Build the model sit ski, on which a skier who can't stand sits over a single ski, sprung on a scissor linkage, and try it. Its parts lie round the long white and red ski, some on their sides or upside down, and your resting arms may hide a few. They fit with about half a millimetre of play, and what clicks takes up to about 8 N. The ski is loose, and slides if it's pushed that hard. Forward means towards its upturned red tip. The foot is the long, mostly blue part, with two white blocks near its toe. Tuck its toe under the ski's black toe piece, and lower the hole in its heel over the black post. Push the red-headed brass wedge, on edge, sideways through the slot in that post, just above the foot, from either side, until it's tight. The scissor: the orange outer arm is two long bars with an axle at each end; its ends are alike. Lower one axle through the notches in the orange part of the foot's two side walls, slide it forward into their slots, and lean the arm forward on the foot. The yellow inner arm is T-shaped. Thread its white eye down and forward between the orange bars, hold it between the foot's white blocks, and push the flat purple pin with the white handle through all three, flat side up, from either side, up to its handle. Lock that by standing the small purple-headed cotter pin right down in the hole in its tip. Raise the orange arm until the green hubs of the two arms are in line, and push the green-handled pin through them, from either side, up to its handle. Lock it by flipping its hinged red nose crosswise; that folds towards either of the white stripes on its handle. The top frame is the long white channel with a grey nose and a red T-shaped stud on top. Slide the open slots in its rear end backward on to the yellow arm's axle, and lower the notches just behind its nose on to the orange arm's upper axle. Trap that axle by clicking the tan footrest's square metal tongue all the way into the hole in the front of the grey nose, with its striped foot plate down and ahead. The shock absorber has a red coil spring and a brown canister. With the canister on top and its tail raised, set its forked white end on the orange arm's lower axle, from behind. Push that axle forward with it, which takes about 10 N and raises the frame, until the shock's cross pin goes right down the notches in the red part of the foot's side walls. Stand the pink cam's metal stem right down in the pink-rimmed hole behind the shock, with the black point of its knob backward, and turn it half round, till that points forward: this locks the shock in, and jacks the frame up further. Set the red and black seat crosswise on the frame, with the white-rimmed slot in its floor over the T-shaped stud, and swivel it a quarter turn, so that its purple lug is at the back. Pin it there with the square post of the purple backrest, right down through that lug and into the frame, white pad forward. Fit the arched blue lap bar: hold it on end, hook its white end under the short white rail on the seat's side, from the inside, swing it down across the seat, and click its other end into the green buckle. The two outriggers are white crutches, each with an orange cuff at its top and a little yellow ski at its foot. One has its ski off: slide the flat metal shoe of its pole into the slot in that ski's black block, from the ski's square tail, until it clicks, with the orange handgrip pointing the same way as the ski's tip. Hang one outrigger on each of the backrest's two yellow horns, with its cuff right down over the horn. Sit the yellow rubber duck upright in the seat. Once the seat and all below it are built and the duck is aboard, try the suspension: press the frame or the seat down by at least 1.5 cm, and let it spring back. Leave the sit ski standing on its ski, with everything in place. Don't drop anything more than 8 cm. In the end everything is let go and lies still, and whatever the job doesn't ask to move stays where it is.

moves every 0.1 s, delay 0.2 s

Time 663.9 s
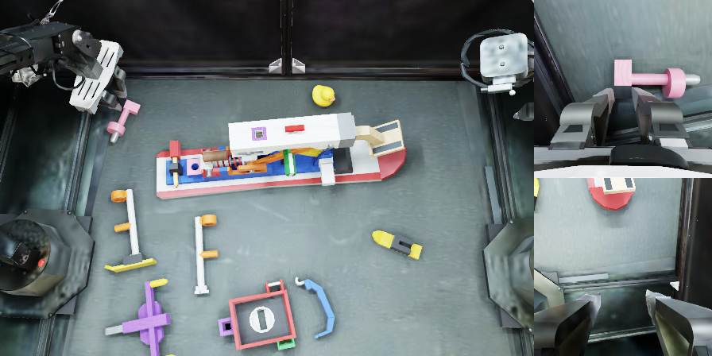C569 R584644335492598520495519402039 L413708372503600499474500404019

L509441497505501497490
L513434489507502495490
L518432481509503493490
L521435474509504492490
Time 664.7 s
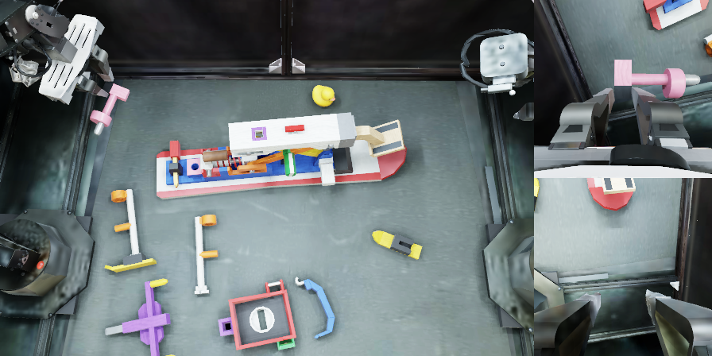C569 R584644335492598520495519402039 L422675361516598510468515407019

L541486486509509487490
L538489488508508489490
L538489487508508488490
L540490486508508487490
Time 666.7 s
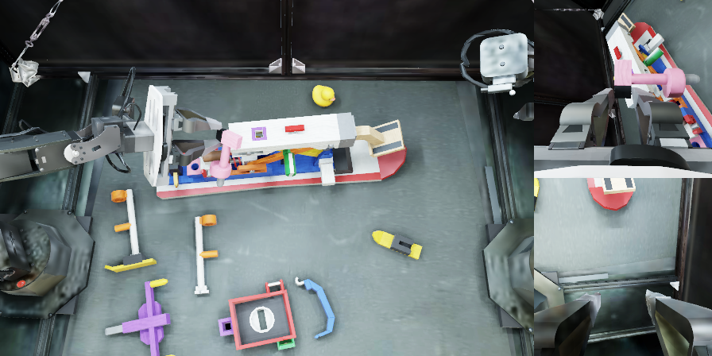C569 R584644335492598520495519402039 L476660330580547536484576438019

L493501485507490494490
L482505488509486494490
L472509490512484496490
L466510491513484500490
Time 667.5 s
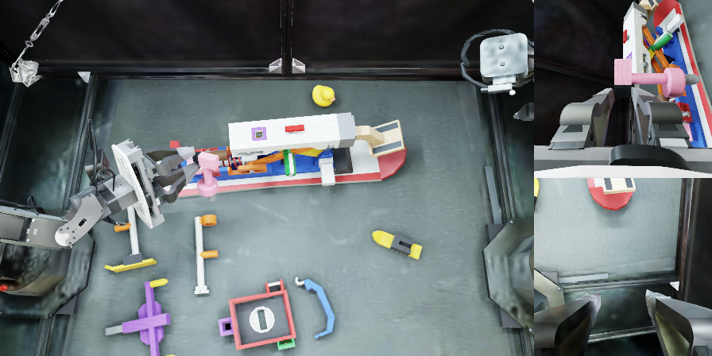C569 R584644335492598520495519402039 L463664324569527567506590457019

L473505504511490505490
L467506507514488507490
L467503509517487509490
L471500510518488508490
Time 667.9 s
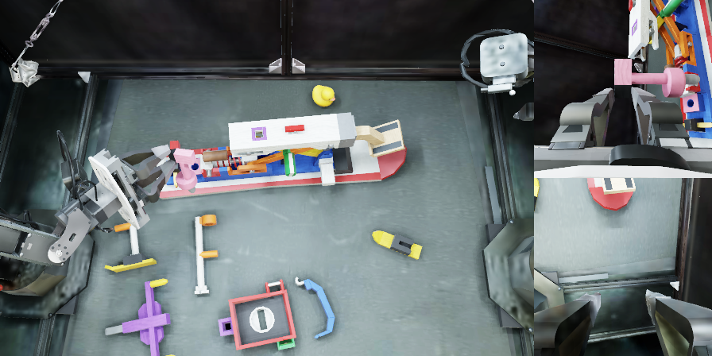C569 R584644335492598520495519402039 L452666326557521579508595470019

L490505515519490507490
L506510518519493505490
L512511518515495504490
L513511513510497502490
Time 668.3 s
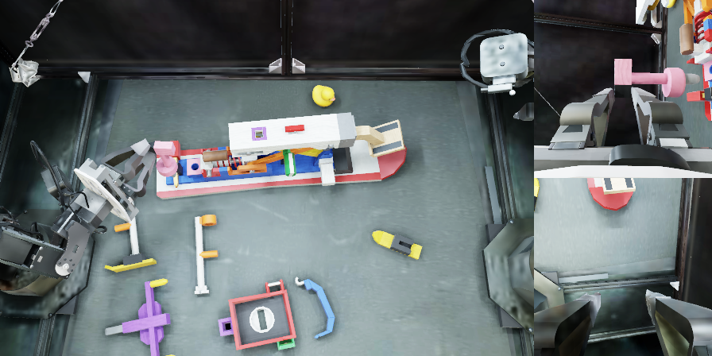C569 R584644335492598520495519402039 L446668330545507589503600491019

L513511507505499501490
L512511504503501501490
L509507503
L507506502
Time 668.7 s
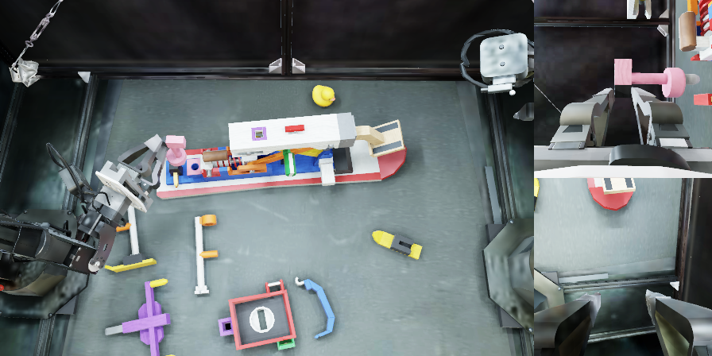C569 R584644335492598520495519402039 L450672334543500590500600499019

L506506501
L505507501
L505506501
L505506502
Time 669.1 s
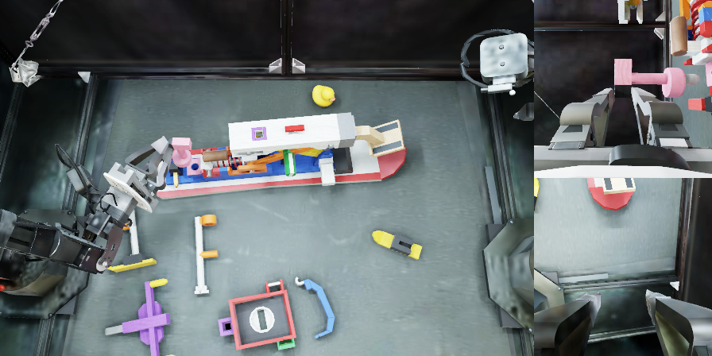C569 R584644335492598520495519402039 L451675334544500590500600500019

L504505501
L503505501
L503502501
L502500501
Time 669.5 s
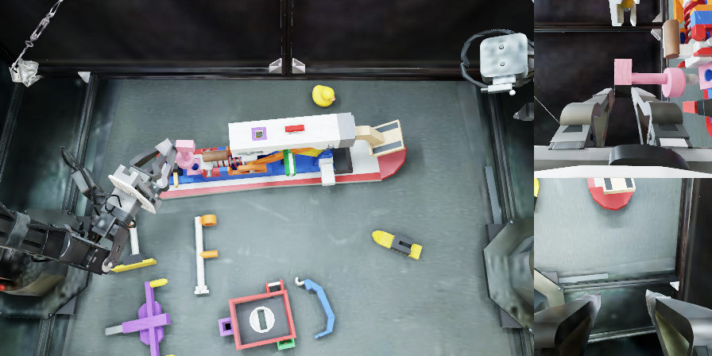C569 R584644335492598520495519402039 L452677334544500590500600500019

L502500501
hold
L502500501
L502499501
hold
L502499501
hold
L502499501
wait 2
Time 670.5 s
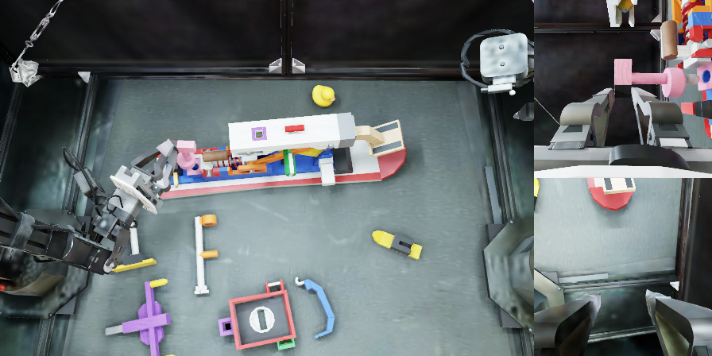C569 R584644335492598520495519402039 L452677335544500590500600500019

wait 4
L499501500501497499490
L499502500501494498490
L499502498501493498490
L500503497501493498490
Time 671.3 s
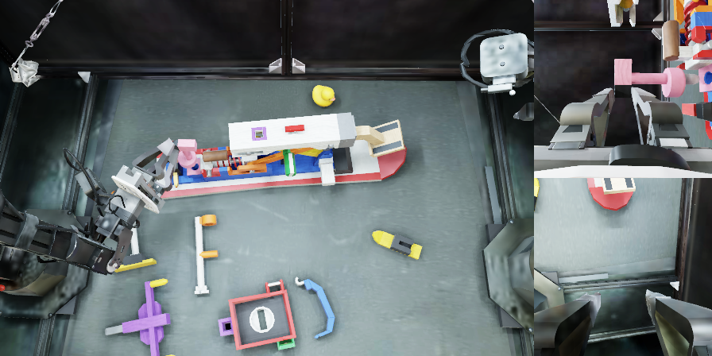C569 R584644335492598520495519402039 L452677336540498592501600501019

L501503496501496499490
L501504497
L501505497
L501505497
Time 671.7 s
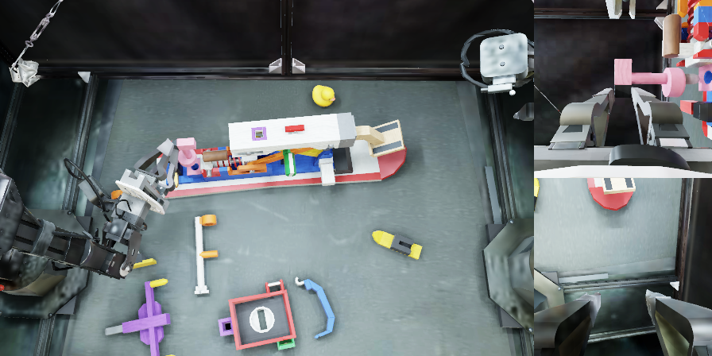C569 R584644335492598520495519402039 L452678335533497594503600503019

L501503497
L501501497
L501500497
L501500497
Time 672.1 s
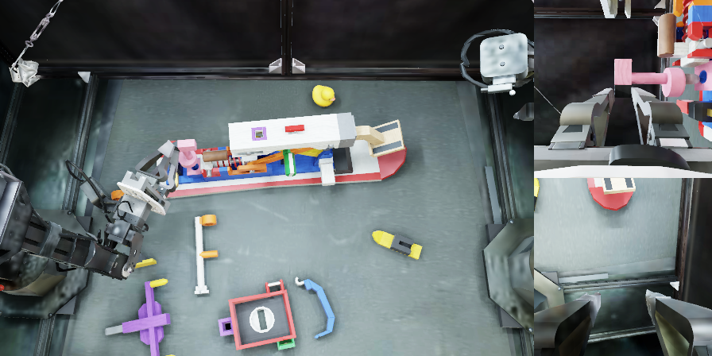C569 R584644335492598520495519402039 L452679335533497594503600503019

L501500497
L502500497
L502500497
L501500497
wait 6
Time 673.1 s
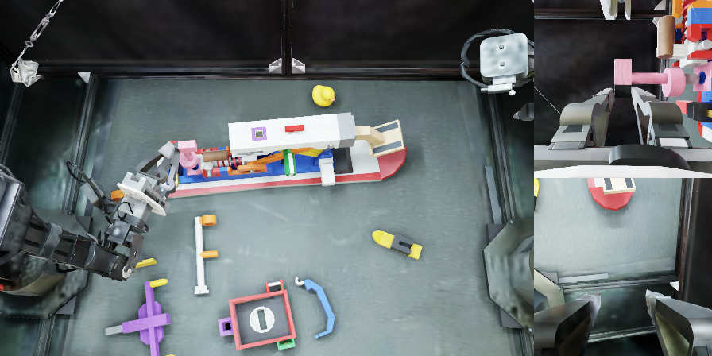C569 R584644335492598520495519402039 L452679335534497594503600503019

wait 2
L499501500
L500503500499498500490
L500504500
L501505499
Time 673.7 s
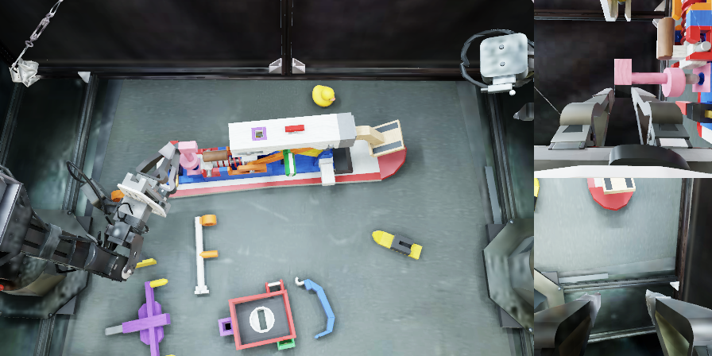C569 R584644335492598520495519402039 L452680335534497594503600502019

L502506500
L502506500
L501505500
L501505500
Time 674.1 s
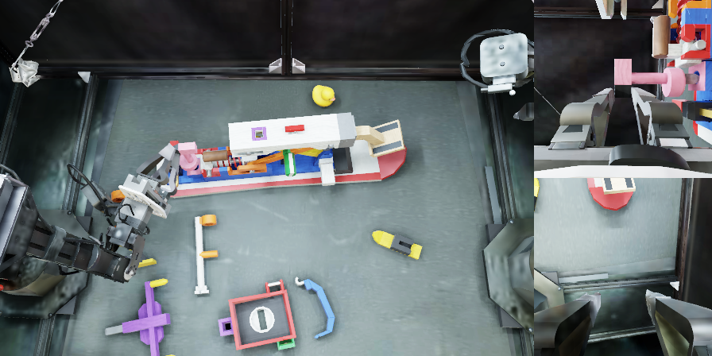C569 R584644335492598520495519402039 L452681334533497594503600502019

L501506500
L500506500
L500505500
L500503500
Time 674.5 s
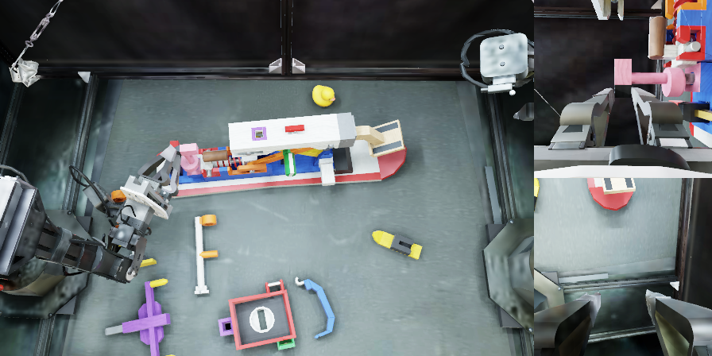C569 R584644335492598520495519402039 L452683334533497594503600502019

L500502500
L500502500
L500502500
L500502500
hold
L501503500
L501505500
L500507500
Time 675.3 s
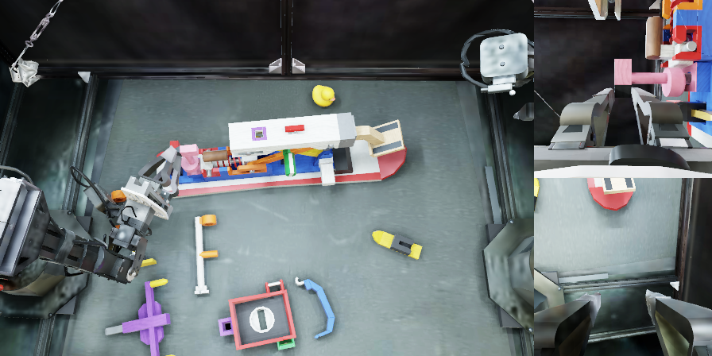C569 R584644335492598520495519402039 L452683334533497594503600502019

L500507500
L500507501
L501507500
L501504500
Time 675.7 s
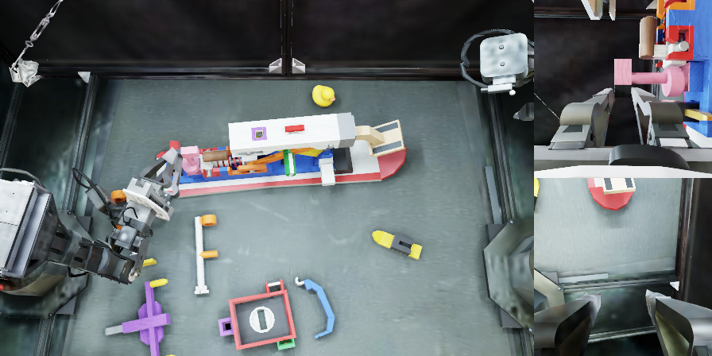C569 R584644335492598520495519402039 L452686334533497594503600502019

L501504501
L500503501
L500504501
L501504501
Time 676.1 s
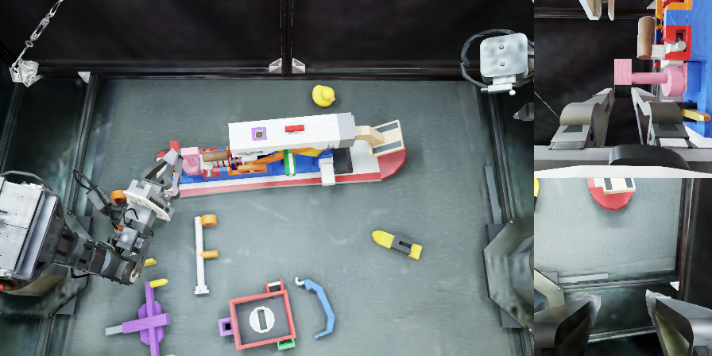C569 R584644335492598520495519402039 L452686334533496594504600503019

L500503501
L500504501
L500504501
L501503501
L501504501
L501504501
L500503501
L500504501
L501502501
L500501501
L501501501499500501516
L501501501499500500516
L500501501500500500513
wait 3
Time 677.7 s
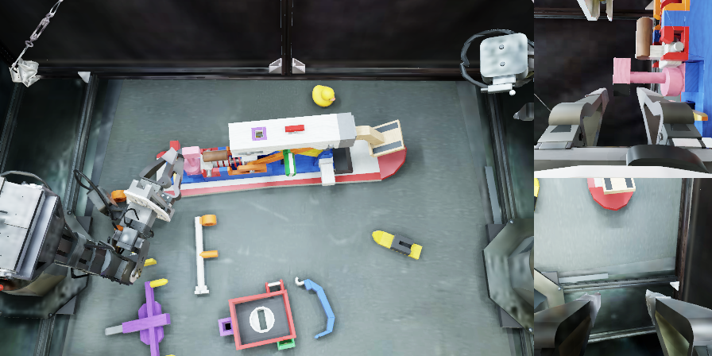C569 R584644335492598520495519402039 L452686334533497594503600502034

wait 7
L498500494
L496500487
L498500488
L498501486
L496500488
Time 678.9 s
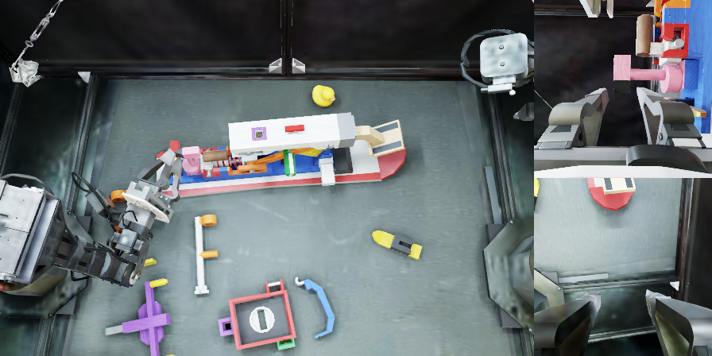C569 R584644335492598520495519402039 L451686332533496594504600503034

L496501487
L498501490
L497501492
L496500492
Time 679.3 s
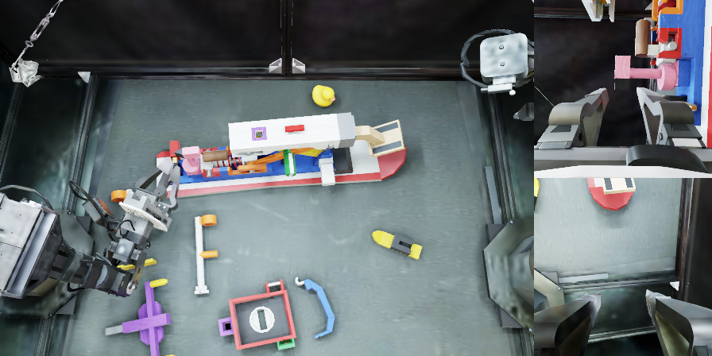C569 R584644335492598520495519402039 L451686329532496595504600502034

L496500490
L497501489
L497500491
L498500495
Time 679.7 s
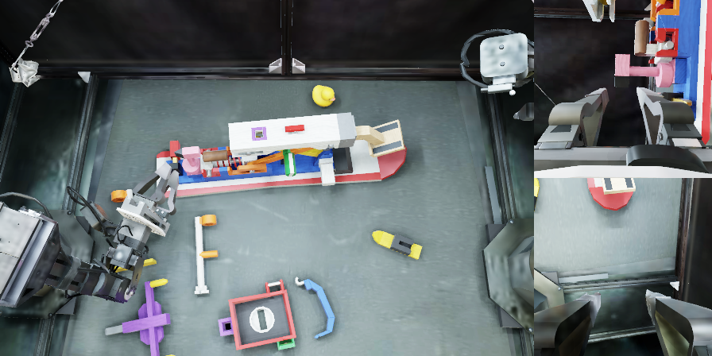C569 R584644335492598520495519402039 L450686326532496595504600502034

L498500497
L499500498
hold
hold
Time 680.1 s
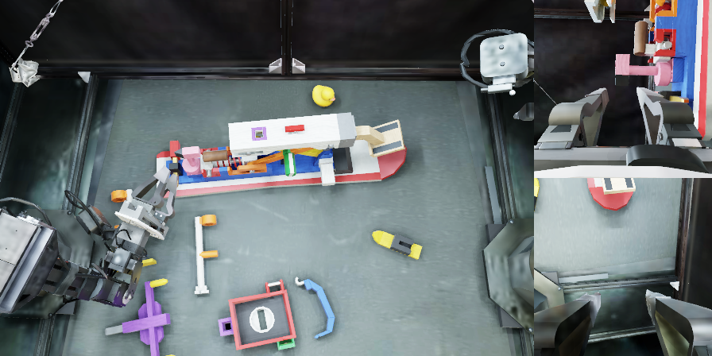C569 R584644335492598520495519402039 L449686325532496595504600502034

hold
hold
hold
hold
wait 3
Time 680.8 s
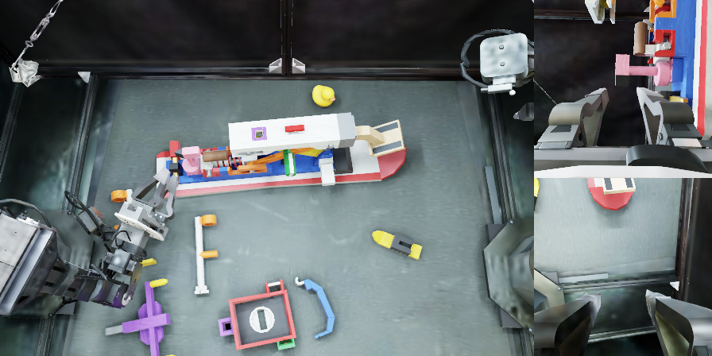C569 R584644335492598520495519402039 L449686325533496594504600503034

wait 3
L500496500
L501492500
L501478501498500499500
L501465502496501497500
L503470505490503492500
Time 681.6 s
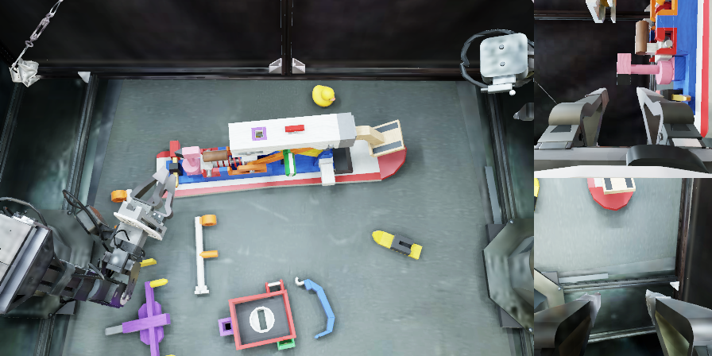C569 R584644335492598520495519402039 L449684325533497594502600503034

L504480508485505488500
L505490510483506487500
L506495510483506487500
L507497507483506486500
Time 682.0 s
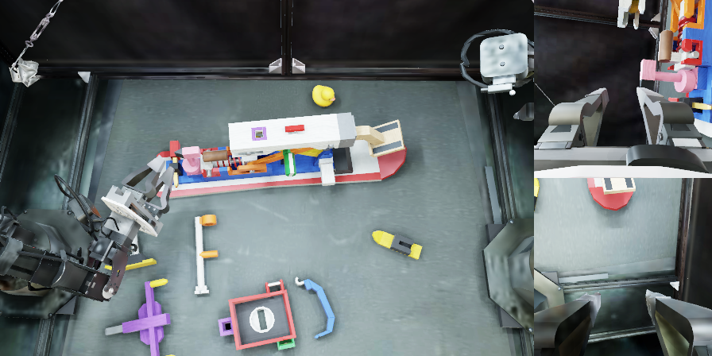C569 R584644335492598520495519402039 L450675326538507592512598487034

L507498505483507486500
L508496504483507485500
L508495503483508485500
L509494501484508485500
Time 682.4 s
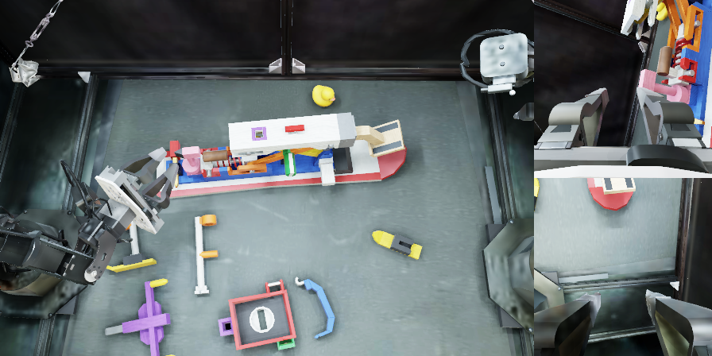C569 R584644335492598520495519402039 L452675328548519586525590466034

L509493499484508486500
L509492498483509486500
L510491498483509486500
L511491499483509487500
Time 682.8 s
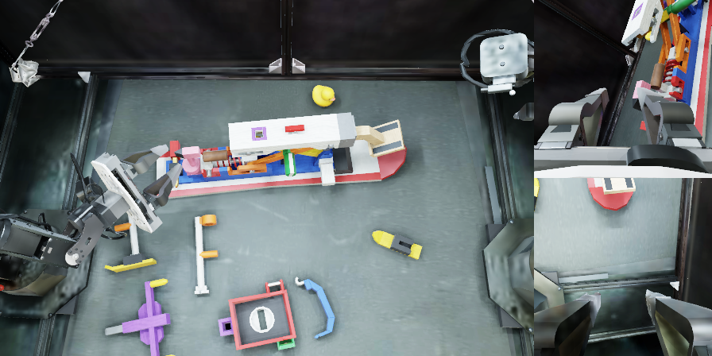C569 R584644335492598520495519402039 L454674327560527575534576445034

L511491498483509489500
L511492500481509491500
L511492501480509493500
L512491503480508497500
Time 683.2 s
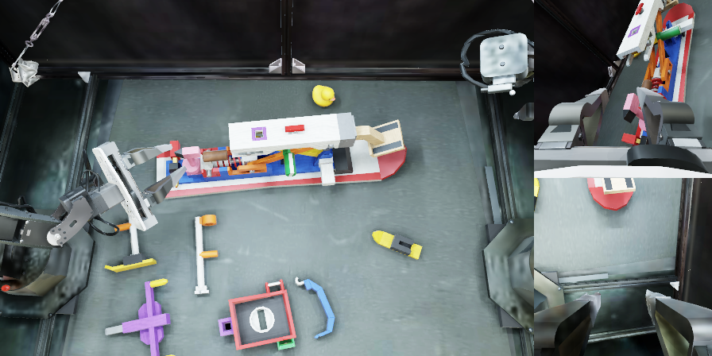C569 R584644335492598520495519402039 L457672326572534561535557426034

L515488503480508499500
L515489503481508503500
L514490505482507506500
L511493506483506510500
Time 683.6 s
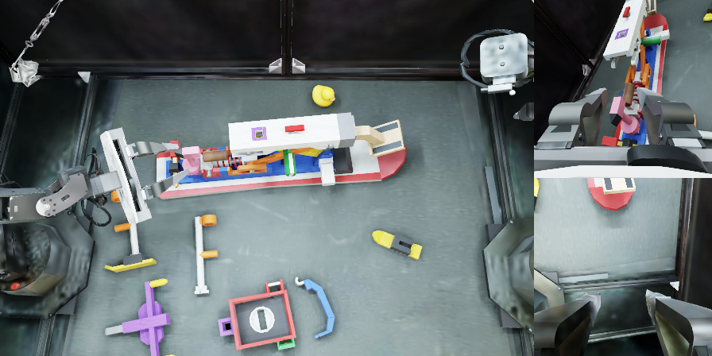C569 R584644335492598520495519402039 L459673325576549542526537411034

L509496508484505514500
L505499509488505517500
L503500511488504518500
L501501511489502518500
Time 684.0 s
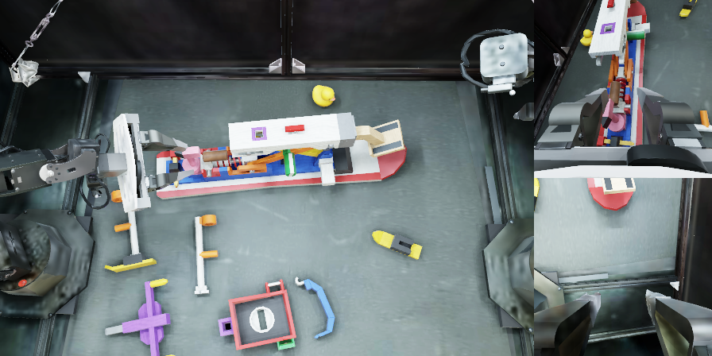C569 R584644335492598520495519402039 L461674325569568524515520403034

L500500512489501518500
L500499512491501519500
L500499513491500519500
L499499513493499520500
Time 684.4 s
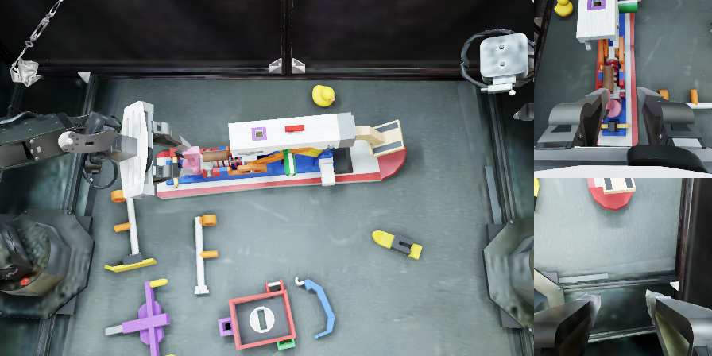C569 R584644335492598520495519402039 L460677326551585511507509401034

L499499513494499520500
L499498513495499520500
L499497513496499518500
L500495511498498514500
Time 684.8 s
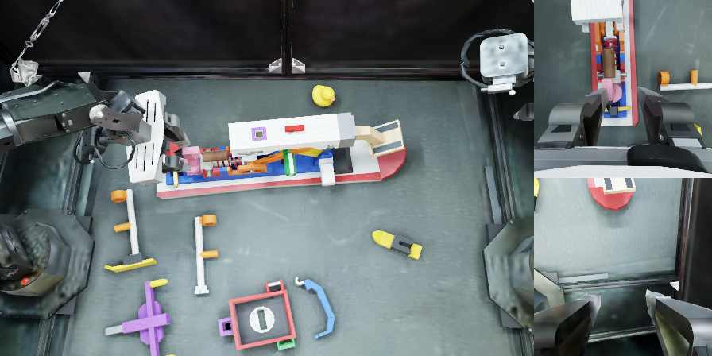C569 R584644335492598520495519402039 L458680329527596503505502400034

L500494510499497512500
L500493511500497512500
L500493511500497512500
L501492510501497509500
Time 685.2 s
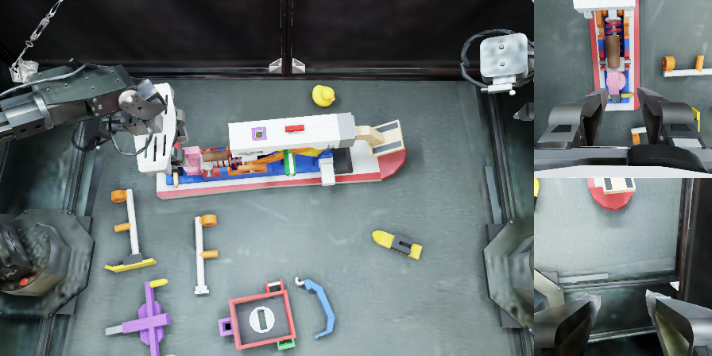C569 R584644335492598520495519402039 L456681331509600500506500400034

L502492507501498504500
L504492506
L505491506
L505491505
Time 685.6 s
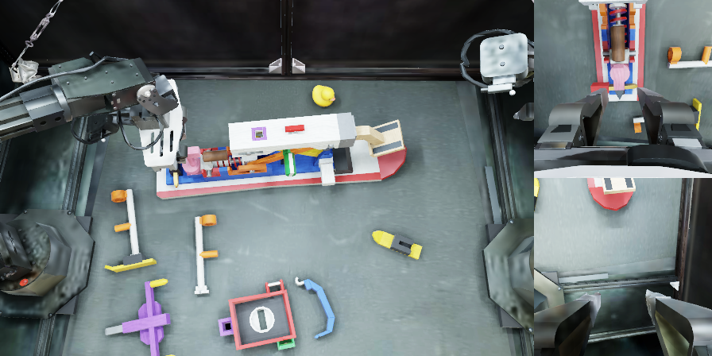C569 R584644335492598520495519402039 L455681333500600500507500400034

L505492505
L505492505
L505492505
L505492505
L505492505
L504492505
L504492505
L505492505
L504491505
L509487508502498497500
L513482510503498496500
L511484509503499496500
L508488507502499497500
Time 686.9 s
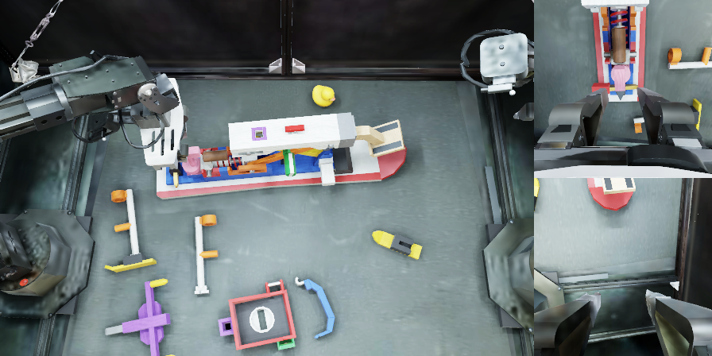C569 R584644335492598520495519402039 L457680334501600500507500400034

L504493504501498499500
L502495503
L500496502501498500500
L498499501500498501500
L497500500
L498498500
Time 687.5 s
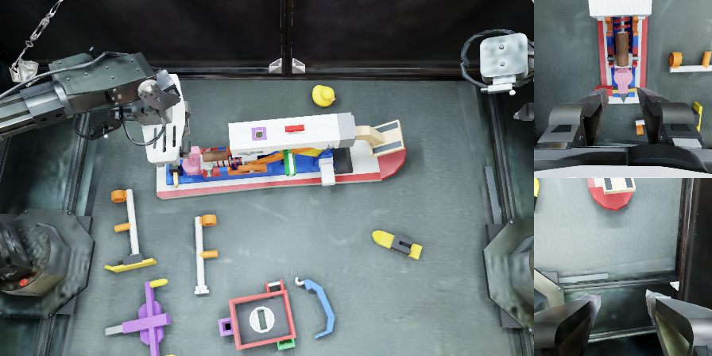C569 R584644335492598520495519402039 L457679334502600501507501400034

L500497501
L501495502
L502495502
L502495502
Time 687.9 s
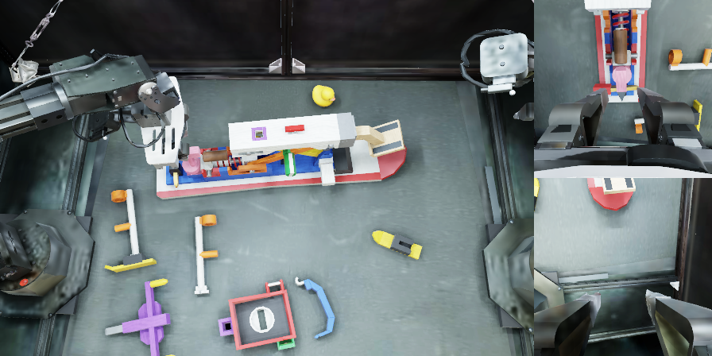C569 R584644335492598520495519402039 L456680333501600500507500400034

L501495503
L501495502
L501495503
L501494503
L502495502
L501495502
L501495502
L501495502
L501495502
L501495503
L501495503
L502495502
L502495502
L501495502
L501495502
L501495502
L502494502
L502495502
L502495502
L501495502
L502495502
L502495503
L502495502
L501495502
L501495502
L502495503
L502503502
L502508502
L501512502
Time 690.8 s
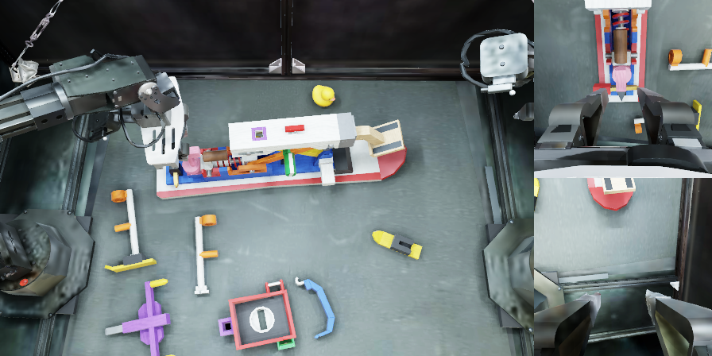C569 R584644335492598520495519402039 L456680334501600500508500400034

L500508501
L500507502
L501506502
L500507501
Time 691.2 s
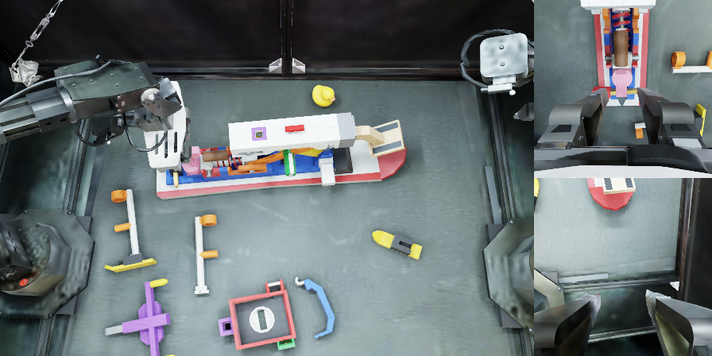C569 R584644335492598520495519402039 L456684334501600501508501400034

L501507502
L501506502
L501506502
L500504502
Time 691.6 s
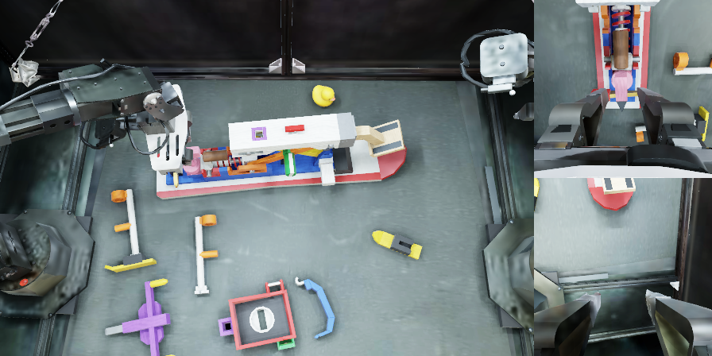C569 R584644335492598520495519402039 L457687334501600501508501400034

hold
hold
hold
hold
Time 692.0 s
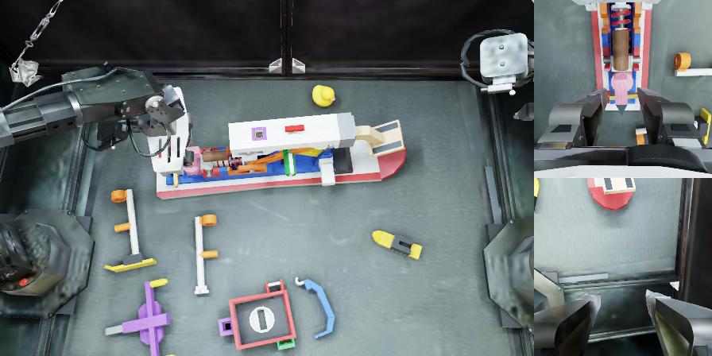C569 R584644335492598520495519402039 L456688334501600501508501400034

L501498501
L501498501
L501498501
L501498501
L501498501
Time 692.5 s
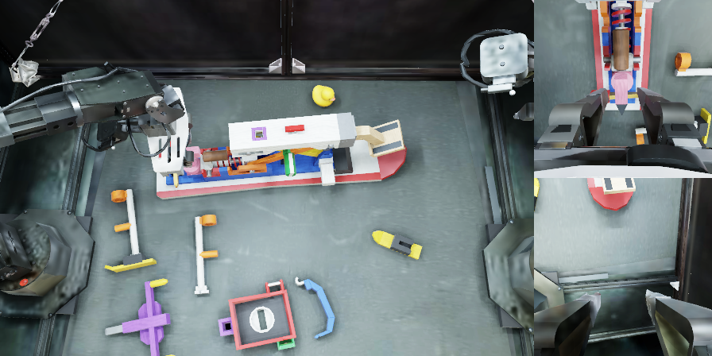C569 R584644335492598520495519402039 L456688334501600501509501400034

L502498501
L502498501
L502498501
L501498502
L501499502500500500466
L502498501500500500466
L502498501500500499480
L502498501500500499487
L502498501500500499487
